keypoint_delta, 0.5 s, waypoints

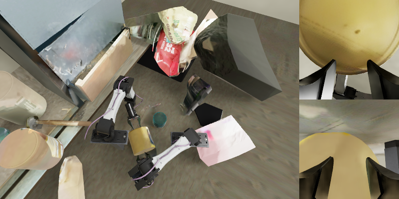R -70 1181 131, -25 84 48, -92 -5 -39, 52. L -113 1094 330, 32 55 -77, 93 -4 36, 49. Camera 1234, -1 89 46, 100 1 0

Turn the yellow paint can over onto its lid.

R514513519517496505507504504 L495514496487505495495498499
